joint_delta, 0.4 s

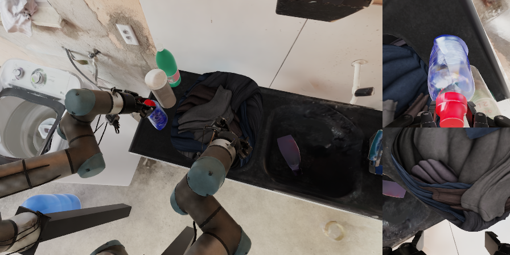R joints 58 -81 125 -174 -77 8, 604 -456 291, 65 -14 -75, 48 84 26, 87. L joints 46 -61 98 -156 -83 -10, 642 -90 233, 43 -25 -86, 53 85 2, 45. Camera 389 -446 960, 26 20 -94, 28 -95 -13

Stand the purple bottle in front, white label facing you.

R500500500500500500501 L500500500499500500540
